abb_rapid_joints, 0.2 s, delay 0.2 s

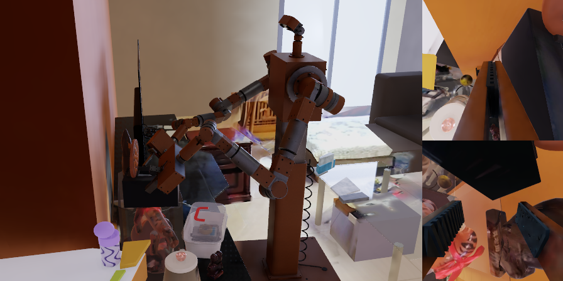R joints 156 -111 -136 -33 52 32 -79, 644 238 427, 55 72 -43, 63 -3 77, 55. L joints -119 -64 94 -105 -36 87 -18, 639 493 469, 65 -21 -73, -3 -97 25, 0. Camera 565 1774 1106, -10 -93 -34, -99 11 0
T_ROB_R: MoveAbsJ [155.6,-110.6,-136.0,-33.4,51.8,31.8,-78.9], vmax, fine, tool0;
T_ROB_R: g_MoveTo 55.2;
T_ROB_L: MoveAbsJ [-118.7,-63.9,93.6,-105.1,-35.9,86.9,-17.7], vmax, fine, tool0;
T_ROB_L: g_MoveTo 0.0;

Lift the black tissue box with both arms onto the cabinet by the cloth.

T_ROB_R: MoveAbsJ [156.2,-112.9,-134.4,-30.2,50.7,30.9,-79.4], vmax, fine, tool0;
T_ROB_R: g_MoveTo 54.8;
T_ROB_L: MoveAbsJ [-119.5,-64.8,94.7,-104.9,-34.8,87.2,-18.7], vmax, fine, tool0;
